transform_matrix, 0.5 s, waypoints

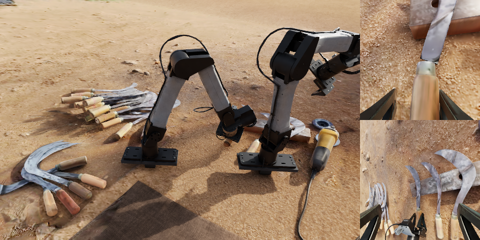R 233 -386 276, 61 28 -74, -46 -64 -62, 98. L 196 -105 35, 69 -14 -71, -35 -93 -15, 51. Camera -742 54 701, 84 6 -54, 7 -100 0
right matrix: 0.647 -0.461 0.608 0.233 -0.718 -0.635 0.283 -0.386 0.256 -0.620 -0.742 0.276; gripper: 0.098
left matrix: 0.639 -0.349 0.686 0.196 -0.350 -0.926 -0.144 -0.105 0.685 -0.148 -0.713 0.035; gripper: 0.051

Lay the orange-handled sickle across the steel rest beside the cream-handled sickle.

right matrix: 0.647 -0.460 0.608 0.233 -0.718 -0.635 0.283 -0.386 0.256 -0.620 -0.742 0.276
left matrix: 0.640 -0.358 0.679 0.171 -0.342 -0.925 -0.165 -0.098 0.688 -0.127 -0.715 0.117; gripper: 0.052
